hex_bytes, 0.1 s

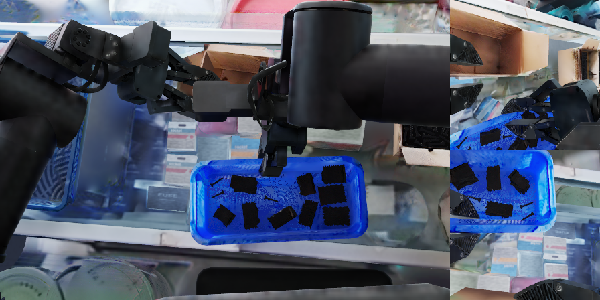R -39 821 155, -21 95 -22, -2 22 97, 19. L -116 786 252, 70 71 -10, -14 0 -99, 25. Camera 860, -13 97 21, 99 13 0

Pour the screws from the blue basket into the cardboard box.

8017FF80D800800800CEF7F480080C800800800C37
